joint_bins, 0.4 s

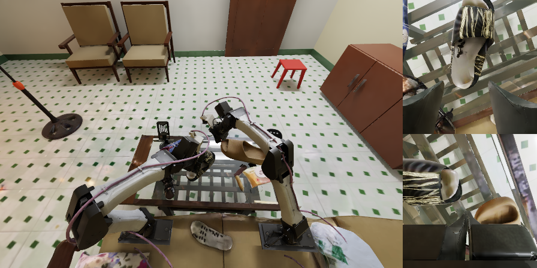R joints 33 133 130 -63 -17 -27, 419 -4 219, 17 46 -87, 90 -44 -5, 0. L joints -41 73 56 -34 -12 -14, 260 118 242, 60 -26 -76, -40 -92 0, 67. Camera -108 53 899, 65 3 -76, 4 -100 -1

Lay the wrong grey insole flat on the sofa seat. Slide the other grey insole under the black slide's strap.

done
